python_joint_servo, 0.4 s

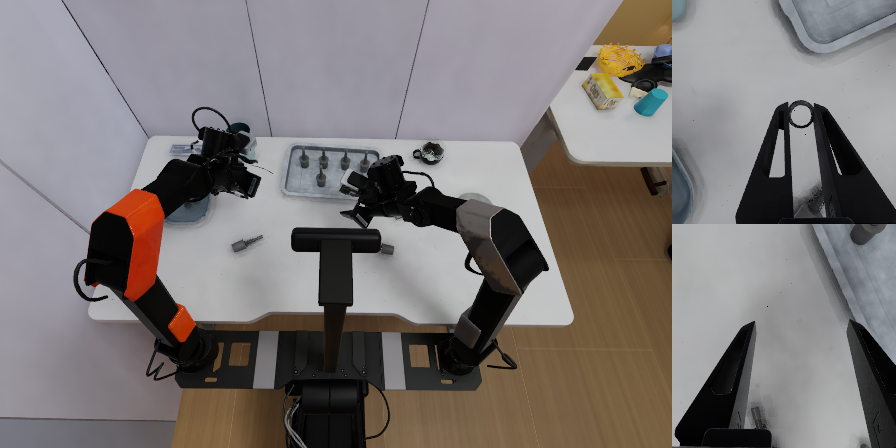R joints 38 99 -65 8 10 -24, 318 -49 127, 42 59 -69, 87 -47 14, 54. L joints -20 94 -75 26 -3 8, 369 189 158, 57 -28 -78, -47 -88 -3, 14. Camera -163 -8 873, 49 -1 -87, 1 -100 2
right.servo_j([0.655, 1.727, -1.130, 0.135, 0.179, -0.426])
right.gripper.move(0.054)
left.servo_j([-0.357, 1.633, -1.304, 0.453, -0.059, 0.141])
left.gripper.move(0.014)

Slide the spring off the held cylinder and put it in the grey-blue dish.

right.servo_j([0.677, 1.768, -1.290, 0.421, 0.111, -0.478])
right.gripper.move(0.059)
left.servo_j([-0.203, 1.584, -1.202, 0.404, -0.112, 0.205])
left.gripper.move(0.000)
